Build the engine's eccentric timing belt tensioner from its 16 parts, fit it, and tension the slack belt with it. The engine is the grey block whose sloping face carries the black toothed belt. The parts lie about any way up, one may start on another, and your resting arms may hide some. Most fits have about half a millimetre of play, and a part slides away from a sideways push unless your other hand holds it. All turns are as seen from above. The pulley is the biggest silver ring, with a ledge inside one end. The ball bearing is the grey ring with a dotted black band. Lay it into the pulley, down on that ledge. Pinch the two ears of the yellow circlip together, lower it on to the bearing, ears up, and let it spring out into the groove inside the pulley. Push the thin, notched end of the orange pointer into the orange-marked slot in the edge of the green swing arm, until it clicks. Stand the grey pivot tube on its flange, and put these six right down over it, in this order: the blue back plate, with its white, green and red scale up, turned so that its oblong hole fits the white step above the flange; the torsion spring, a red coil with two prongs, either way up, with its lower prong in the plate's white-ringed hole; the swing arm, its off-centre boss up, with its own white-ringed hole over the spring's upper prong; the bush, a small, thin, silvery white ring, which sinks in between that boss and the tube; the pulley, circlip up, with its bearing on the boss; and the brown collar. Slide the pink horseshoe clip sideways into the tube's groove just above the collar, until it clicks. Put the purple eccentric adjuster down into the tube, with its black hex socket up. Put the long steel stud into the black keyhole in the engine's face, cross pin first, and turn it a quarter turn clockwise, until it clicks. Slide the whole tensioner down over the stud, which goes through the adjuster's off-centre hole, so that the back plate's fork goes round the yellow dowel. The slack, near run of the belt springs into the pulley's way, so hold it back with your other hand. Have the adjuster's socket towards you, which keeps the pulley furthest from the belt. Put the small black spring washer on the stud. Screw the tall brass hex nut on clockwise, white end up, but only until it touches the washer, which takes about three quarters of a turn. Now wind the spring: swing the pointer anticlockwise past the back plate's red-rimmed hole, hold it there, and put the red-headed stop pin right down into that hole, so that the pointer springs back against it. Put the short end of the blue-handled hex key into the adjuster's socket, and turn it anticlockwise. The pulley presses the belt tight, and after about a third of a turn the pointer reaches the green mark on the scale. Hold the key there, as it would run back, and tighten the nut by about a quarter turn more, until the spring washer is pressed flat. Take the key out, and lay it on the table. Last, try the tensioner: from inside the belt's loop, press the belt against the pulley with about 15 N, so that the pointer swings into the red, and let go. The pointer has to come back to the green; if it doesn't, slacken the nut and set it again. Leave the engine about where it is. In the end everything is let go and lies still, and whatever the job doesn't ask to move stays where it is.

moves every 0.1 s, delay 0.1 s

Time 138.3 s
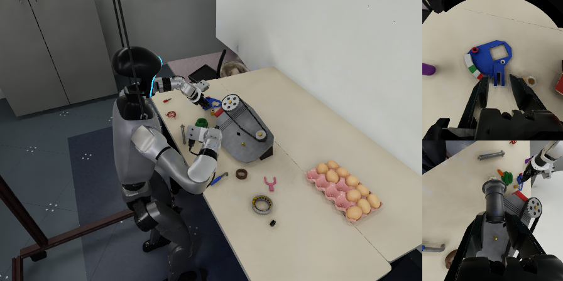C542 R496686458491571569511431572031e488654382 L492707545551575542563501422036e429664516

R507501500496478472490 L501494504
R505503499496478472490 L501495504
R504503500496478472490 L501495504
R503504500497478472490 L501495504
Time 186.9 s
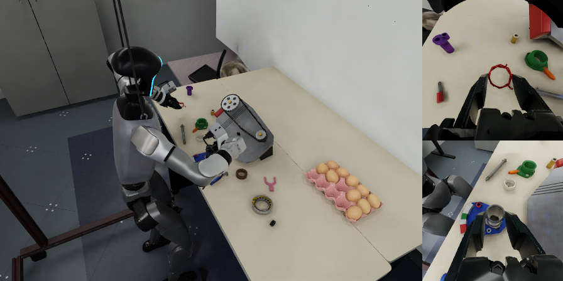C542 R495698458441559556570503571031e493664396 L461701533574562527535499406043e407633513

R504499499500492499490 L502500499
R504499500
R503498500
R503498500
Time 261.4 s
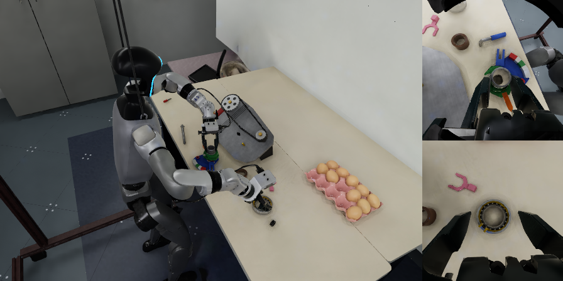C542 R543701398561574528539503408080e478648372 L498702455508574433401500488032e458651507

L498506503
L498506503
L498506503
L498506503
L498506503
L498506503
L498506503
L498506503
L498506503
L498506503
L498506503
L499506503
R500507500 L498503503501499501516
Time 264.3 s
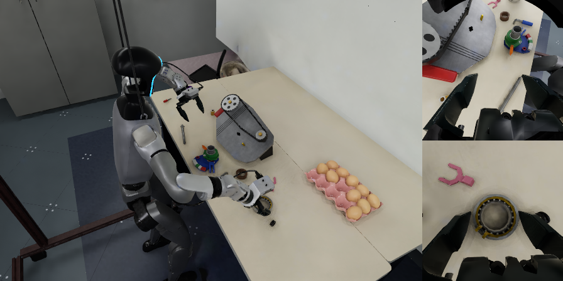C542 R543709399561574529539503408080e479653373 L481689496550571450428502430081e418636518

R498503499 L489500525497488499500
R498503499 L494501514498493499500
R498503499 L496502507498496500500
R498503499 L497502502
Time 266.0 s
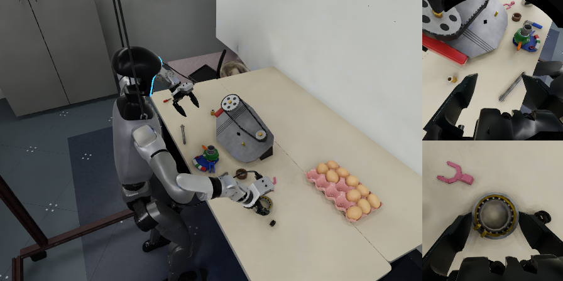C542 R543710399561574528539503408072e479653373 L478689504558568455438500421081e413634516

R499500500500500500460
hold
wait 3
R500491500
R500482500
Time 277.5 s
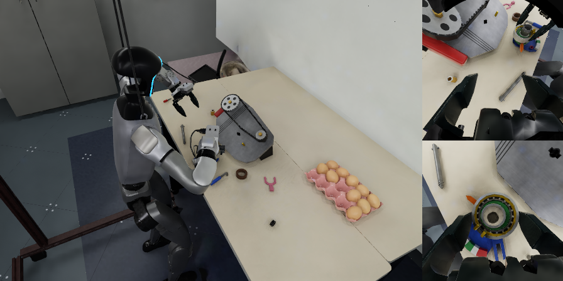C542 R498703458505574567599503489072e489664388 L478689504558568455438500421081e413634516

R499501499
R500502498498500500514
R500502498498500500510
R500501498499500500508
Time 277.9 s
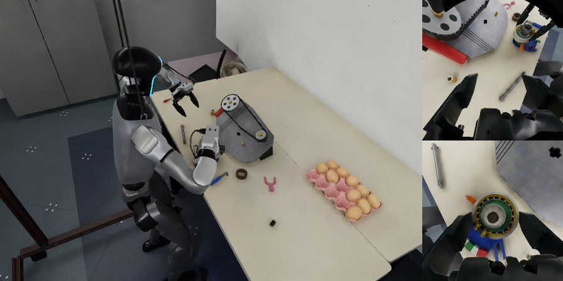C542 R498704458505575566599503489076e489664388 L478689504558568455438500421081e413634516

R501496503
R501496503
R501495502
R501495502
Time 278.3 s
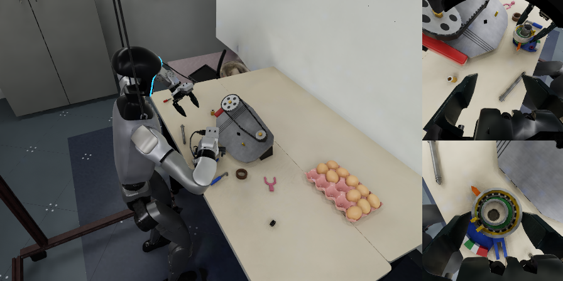C542 R497704457504576565599504489080e489664388 L478689504558568455438500421081e413634516

R501495502
R502495502
R502495502
R502495502
R502496502
R502495502
R502495502
R502496502
R502496502
R502496502
R502496502
R502496502
R501486502
R501476501
R500465500504499500481
R500460499507499500481
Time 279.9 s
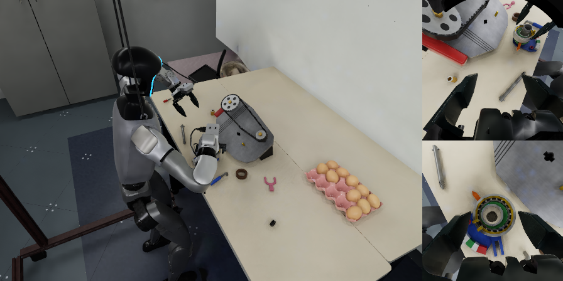C542 R498699458506575566599502489076e489661387 L478689504558568455438500421081e413634516

R515463489511500500490
R528468480514499499500
R547479469511500497500
R556485465507500496500
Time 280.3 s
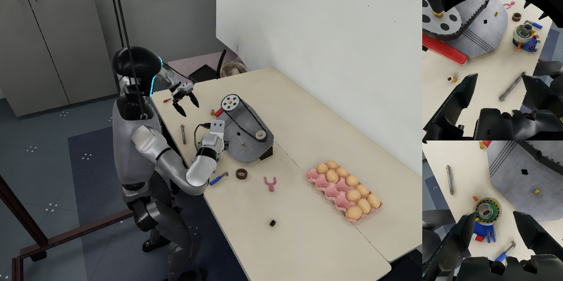C542 R504689452504567574599505489063e487655380 L478689504558568455438500421081e413634516

R558498462501501497500
R556508460497502498500
R539527470492502500500
R522538483490501500500
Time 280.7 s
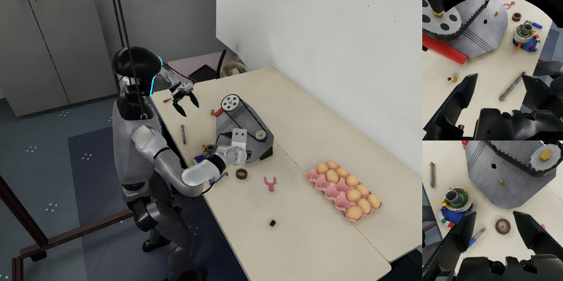C542 R522690439507566575599504488063e485653378 L478689504558568455438500421081e413634516

R509537491490500500500
R506529494491500500500
R505514496495500499500
R503505498
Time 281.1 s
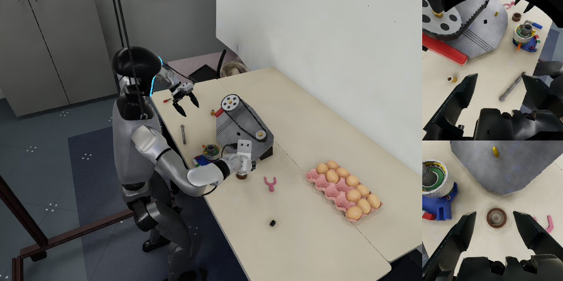C542 R526702436506573568599504488063e487657381 L478689504558568455438500421081e413634516

R503499499
R502498499
R502498499
R502497500
R502497499
R502498499
R502498499
R502497499
R502498499
R502498499
R502498499
R502498499
R502498499
R502498499
R502498500
R503504499
R503510497
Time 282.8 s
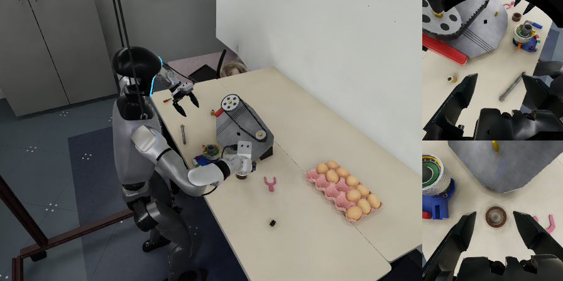C542 R526703436506574567599503488063e487658382 L478689504558568455438500421081e413634516

R503513498
R502514498
R502511499
R502510498
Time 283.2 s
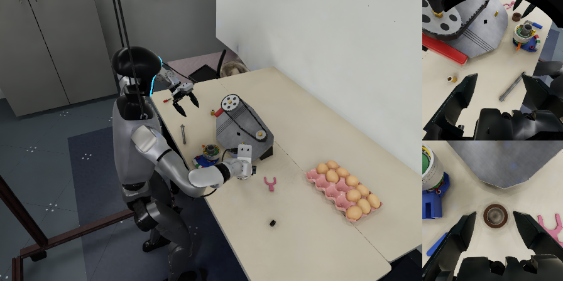C542 R526707436506574567599503488063e487660382 L478689504558568455438500421081e413634516

R501506499
R501503499
hold
hold
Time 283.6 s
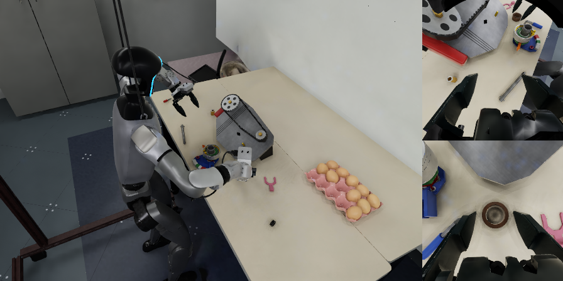C542 R527709435506574567599502488063e487661383 L478689504558568455438500421081e413634516

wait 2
R500500500500500500460
R500500500500500500460
R500500500500500500460
R500500500500500500460
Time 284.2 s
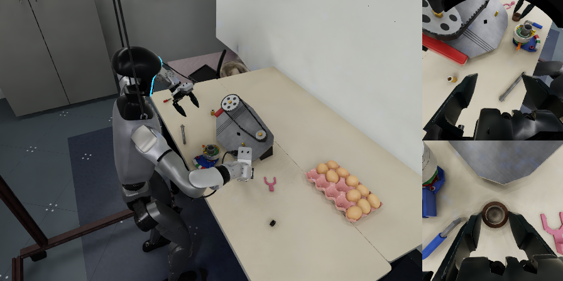C542 R527709435506574567599502488043e487661383 L478689504558568455438500421081e413634516

R500500500500500500460
R500500500500500500460
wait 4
R500490500
R500480500
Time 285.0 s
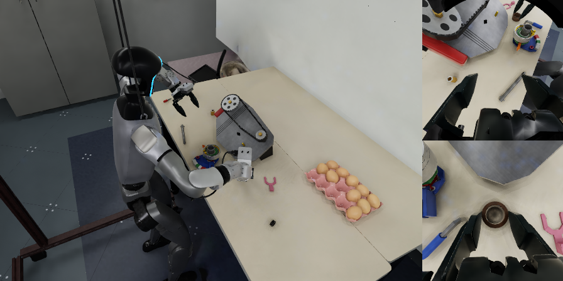C542 R527709435506574567599502488043e487660382 L478689504558568455438500421081e413634516

R491471506502501499490
R482466513504502499490
R464463521506503500490
R452460527507503500490
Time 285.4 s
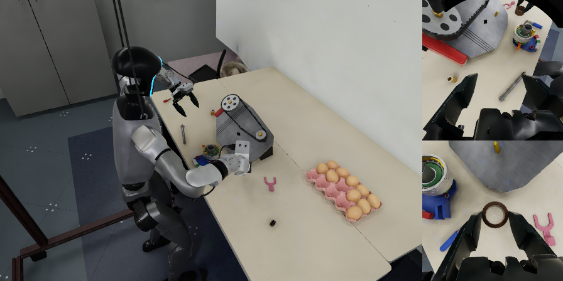C542 R522699437510573567599501485043e485656379 L478689504558568455438500421081e413634516

R443466531508503500490
R441473531508503500490
R449483526507502501490
R458488520505502500490e500513502
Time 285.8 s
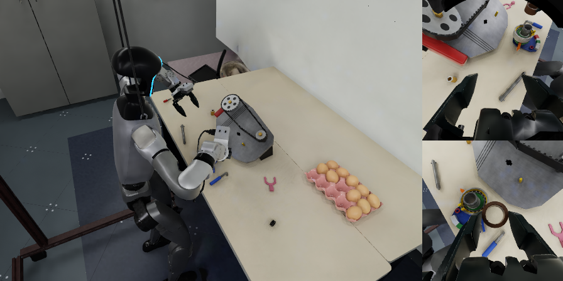C542 R506690446513567573598502481043e482654375 L478689504558568455438500421081e413634516

R473497515503501500490e503516506
R484504512
R495505506
R497504502
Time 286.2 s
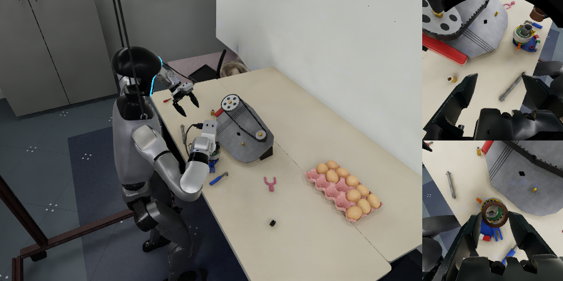C542 R497688452515564576598502479043e483658377 L478689504558568455438500421081e413634516

R498503499
R498501499
R498501499
R498501500
R498501500
R498501500
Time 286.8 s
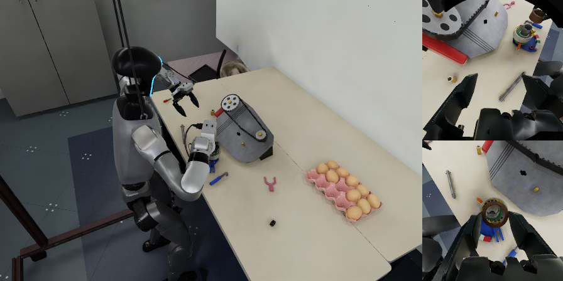C542 R497689452515564575598502479043e484659378 L478689504558568455438500421081e413634516

R498501500
R498501500
R498501500
R498501500
R498501500
R498501500
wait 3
R500502505
R500503511499500501490
R502505511
R502507508
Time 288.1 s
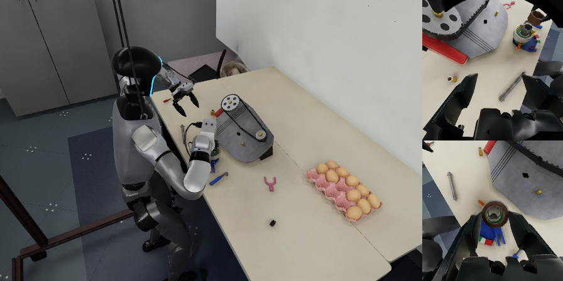C542 R496689455514564575598502480043e485660380 L478689504558568455438500421081e413634516

R502507503
R502504501
R503504499
R503504500
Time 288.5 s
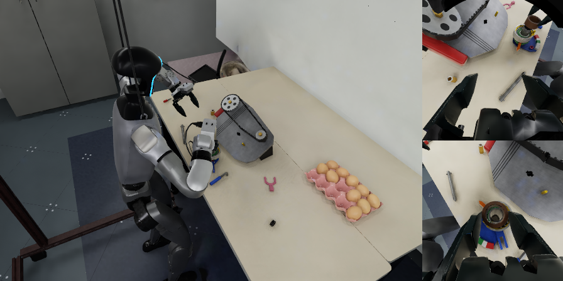C542 R496691457513566574598503480043e486662382 L478689504558568455438500421081e413634516

R502503500
hold
hold
hold
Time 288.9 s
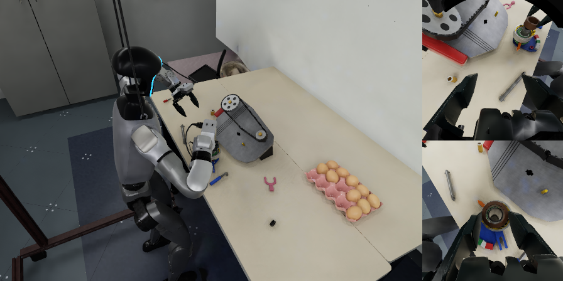C542 R496692457513566574598503480043e486662382 L478689504558568455438500421081e413634516

hold
hold
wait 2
R501501500
R501502500
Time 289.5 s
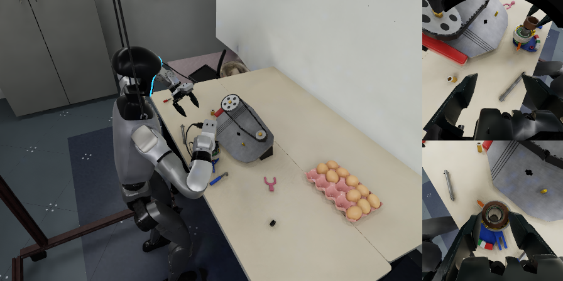C542 R497692456514566574598503480043e486662382 L478689504558568455438500421081e413634516

R501503501
R500503502500501500490
R500502502499501500490
R501502501497501500490
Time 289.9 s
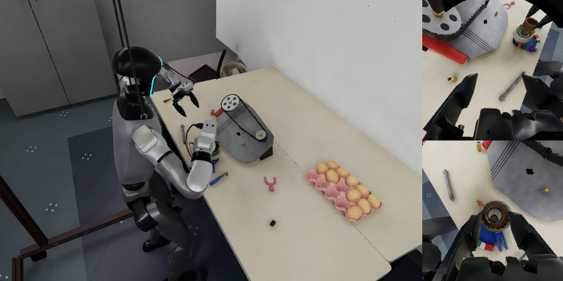C542 R497693457515566574598502479043e486663383 L478689504558568455438500421081e413634516

R500502501495500501490
R500502501494500502490
R499502500494500502490
R499502499493500502490
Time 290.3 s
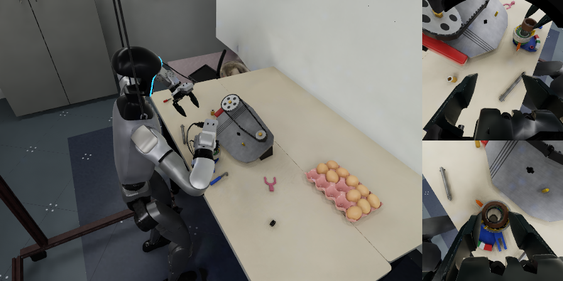C542 R497693458514569571598502479043e488663385 L478689504558568455438500421081e413634516

R499502500493500502490
R500502500494500502490
R500503499496500501490
R500503499
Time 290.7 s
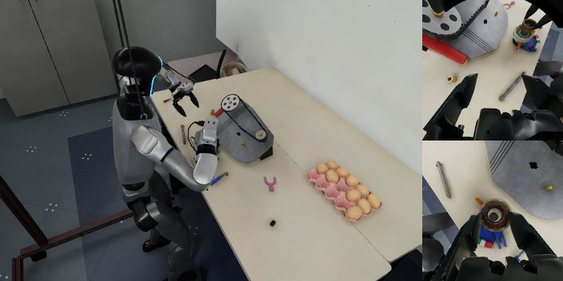C542 R497694458512574566598503478043e490662388 L478689504558568455438500421081e413634516

hold
hold
hold
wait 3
R500504500
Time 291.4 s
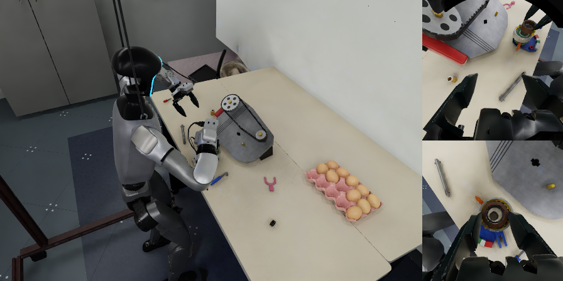C542 R497695457512575565598503478043e491662389 L478689504558568455438500421081e413634516

R500508500
R500509500
R500507500
R500506500
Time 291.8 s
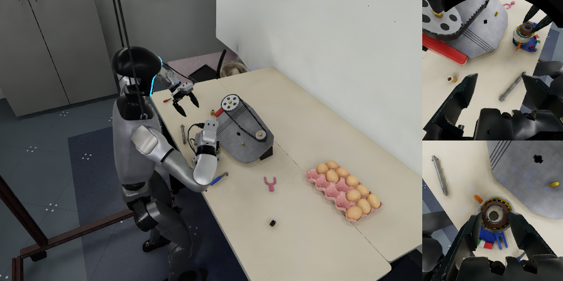C542 R497697457512575565598502479043e490663389 L478689504558568455438500421081e413634516

R500506500
R500504500
R500502500
hold
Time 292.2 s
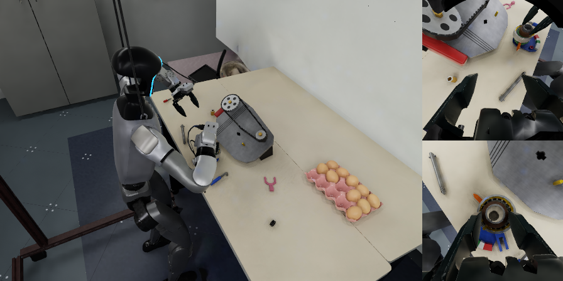C542 R497699457512575564598502479043e490664389 L478689504558568455438500421081e413634516

hold
hold
hold
hold
R499501500499500500514
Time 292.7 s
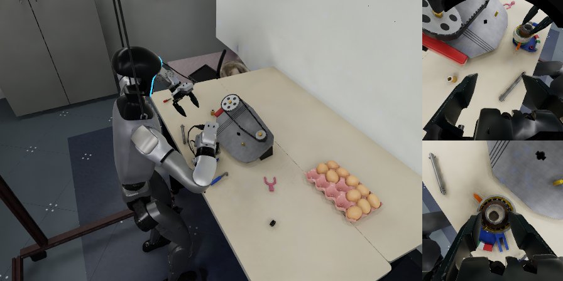C542 R497699457513575565598502478043e489664389 L478689504558568455438500421081e413634516

R499501499499500500509
R499501499499500501507
hold
hold
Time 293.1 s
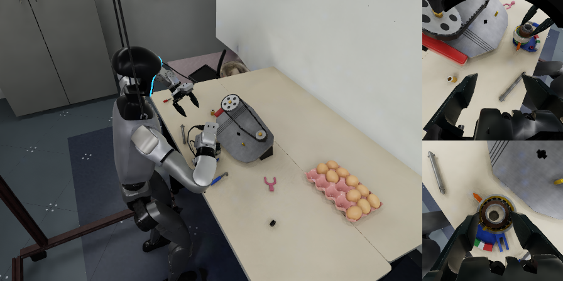C542 R497699457513576564598502478052e489664389 L478689504558568455438500421081e413634516

hold
hold
hold
R501498501
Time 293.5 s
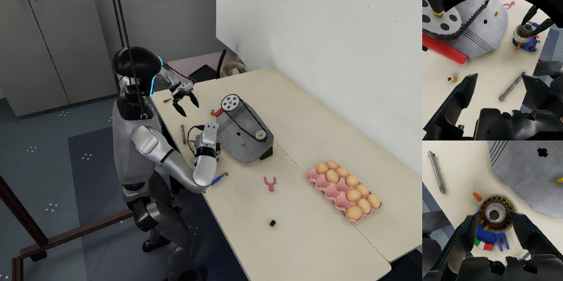C542 R497699457512576564598503478052e489664389 L478689504558568455438500421081e413634516

hold
hold
hold
hold
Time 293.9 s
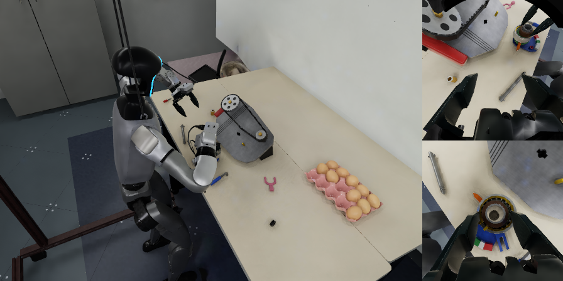C542 R497699457512576564598503478052e490663389 L478689504558568455438500421081e413634516

R501489500
R501478500
R514469492506508496477
R525466485510516494477
R538469479515523491488
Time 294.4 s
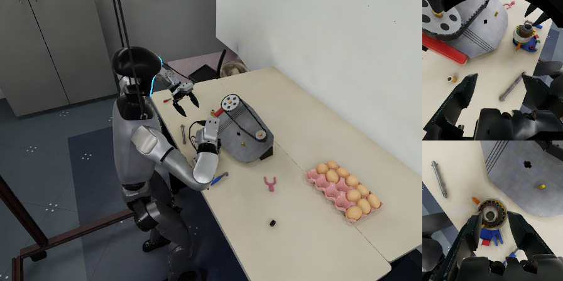C542 R500692455518574565596500473036e490660387 L478689504558568455438500421081e413634516

R543473479517526491500
R549481476517530490500
R552483475516531489500
R553491471512533490500
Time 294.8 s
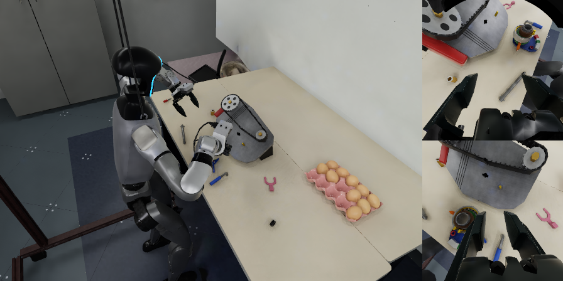C542 R514686447545561566582501443030e483659377 L478689504558568455438500421081e413634516

R555496468510535492500
R553504466507535495500
R551511462505536497500
R549520459501536499500
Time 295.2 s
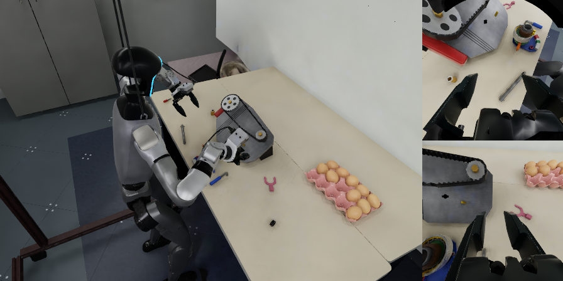C542 R532686436573550547552504415030e480665377 L478689504558568455438500421081e413634516

R547526459499536501500
R541531462497532502500
R535536464496528503500
R526531471495521503500
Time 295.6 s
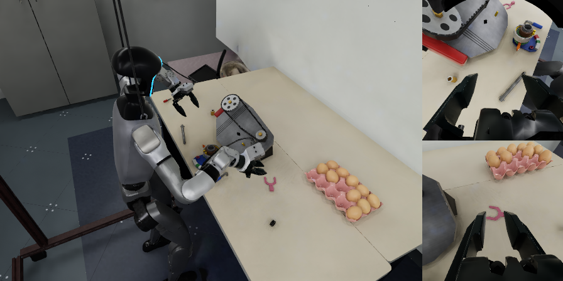C542 R548696424584552515514506401030e482671384 L478689504558568455438500421081e413634516

R520524478496516502500
R511512487497508500500
R505504493498503499500
R502498498
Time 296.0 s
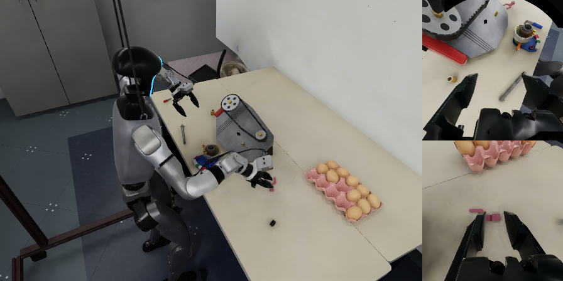C542 R553704418583556498496502400030e484674389 L478689504558568455438500421081e413634516

R501497500
R501497500
R501497500
R501497500
R501497500
R501498500
hold
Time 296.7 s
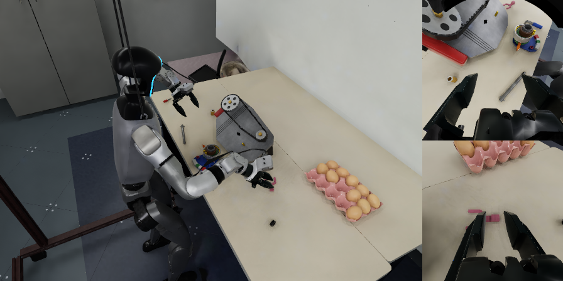C542 R554704418583555498496502400030e484674389 L478689504558568455438500421081e413634516

hold
hold
R501505499
R501511499
R500516498
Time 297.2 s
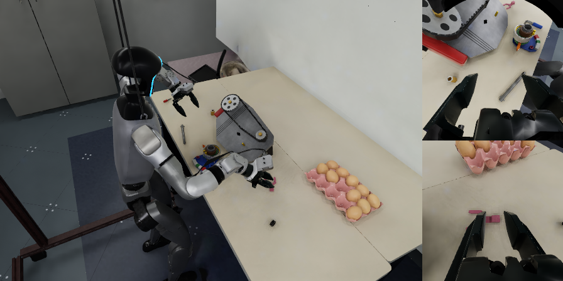C542 R554704418584554498497502400030e483674389 L478689504558568455438500421081e413634516

R499518499
R499515499
R500512499
R499508499
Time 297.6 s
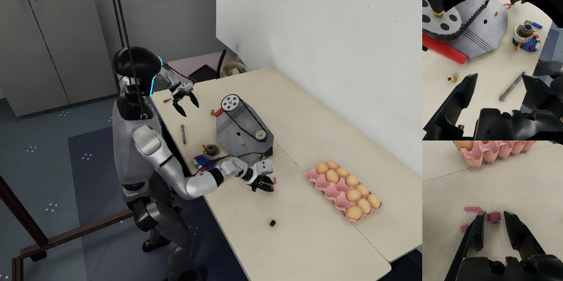C542 R554709417584554498496502400030e483676390 L478689504558568455438500421081e413634516

R499505499
R498504500
R498503500
R499503500
R499503501
R499503501
R499502501
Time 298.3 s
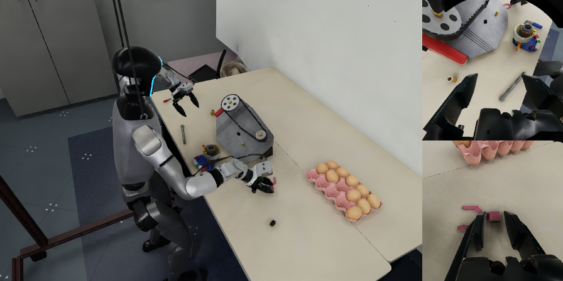C542 R554710417584554497496501400030e483676391 L478689504558568455438500421081e413634516

R499502501
R499502501
R499502501
R499502501
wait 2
R499501500500500500470
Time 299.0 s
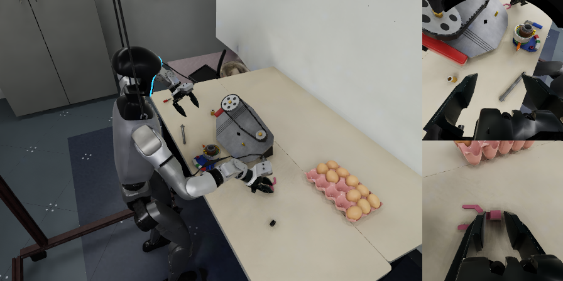C542 R554710417584554498496501400030e482676391 L478689504558568455438500421081e413634516

R500500500500500500470
R500500500500500500484
R500500500500500500484
R500500500500500500484
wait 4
R500492500 L505500490500506500500
R500483500 L509499480499512499500
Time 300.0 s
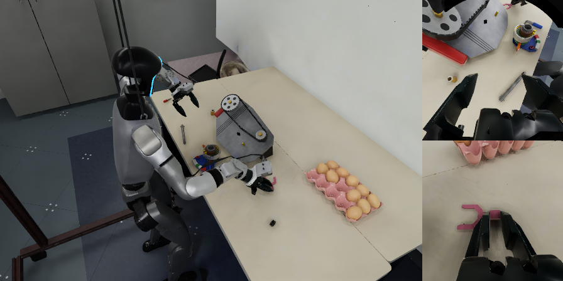C542 R554710417584554497496501400016e483676390 L478689503557568454437500422081e415635517

R499472501 L517499464498522498500
R499464502 L521499454497528498500
R495452506502497499490 L525501448497531497500
R491444508502494499490 L525503448498531497500
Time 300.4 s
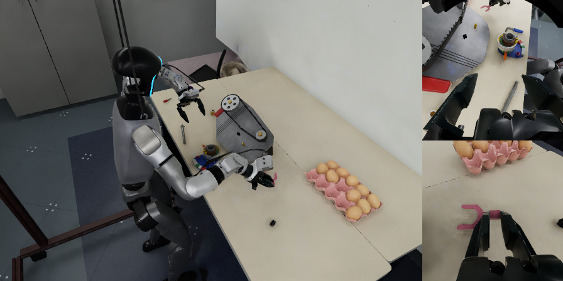C542 R554701417584554497496500400016e483673388 L484689489543564436419497442081e423639519

R470455515502485495490 L525509448498532497500
R450471521502478493490 L526514450498532497500
R437484526502472490490 L525516456498528496500
R437484529503471488490 L524516462498525496500e547530471
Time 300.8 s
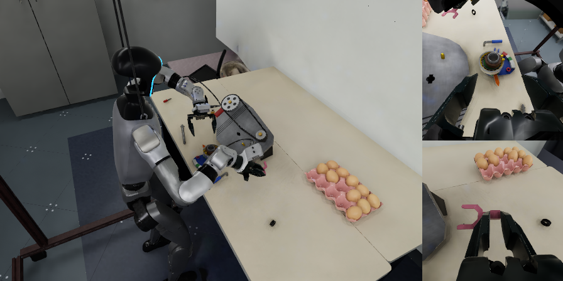C542 R538690421585551516519500402016e478669378 L493694465511558419401497485081e445650515

R446485534502470491490 L519513473499519496500e535524473
R455485537500469494490 L517508480500514496500
R465491540497469500490 L511502492501508497500
R470498539493470505490 L506498497501504497500
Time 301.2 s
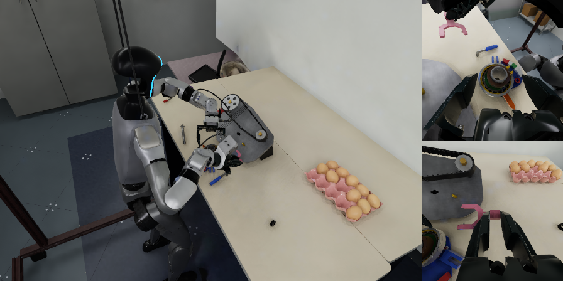C542 R522686433577544547553497415016e472666372 L498699455495556417400498505081e456658507

R474503538492473509490 L504496501
R475509533491475511490 L502495499
R480519520493483509490 L502495498
R485525509495490506490 L502495498
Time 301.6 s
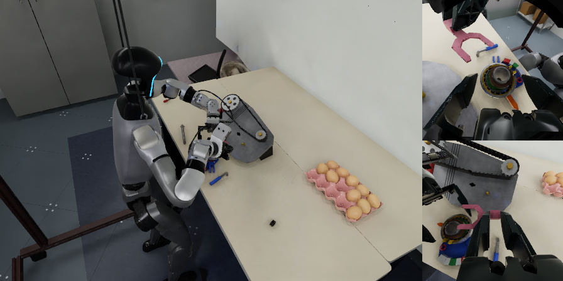C542 R514686446556553564577496436016e478663375 L498699456496557418400499504081e457658506

R492518503498496504490 L502495498
R499508500 L502495498
R500503498 L502495498
R501501499 L502495498
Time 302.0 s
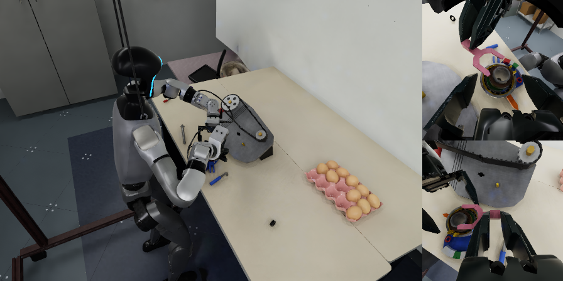C542 R512690447551556565579498439016e479664376 L498699456496557418400499504081e457658506

L502495498
R501501499 L501496498
R501501499 L501498499
hold
